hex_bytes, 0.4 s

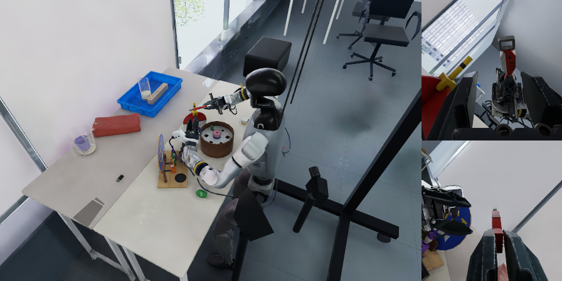R -21 759 990, -73 -28 -63, -31 -69 66, 7. L -77 780 922, 5 -48 88, 62 -68 -40, 38. Camera 966, 1 70 71, 100 -1 0

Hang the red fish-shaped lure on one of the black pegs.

7FF802804800800800FFF7C984A84E7778346C3876
